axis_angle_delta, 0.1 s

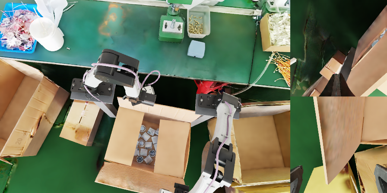R -465 -168 622, -2 0 -100, 100 -10 -2, 86. L 28 103 621, 30 4 -95, -86 -42 -29, 0. Camera -252 17 1702, 24 3 -97, 13 -99 0

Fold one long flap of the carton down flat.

right position: -1.0 -0.7 -2.2; rotation: -0.24 -0.93 -0.26 2.0; gripper: 8.6
left position: -1.7 -0.8 -2.5; rotation: -0.93 0.24 -0.29 2.5
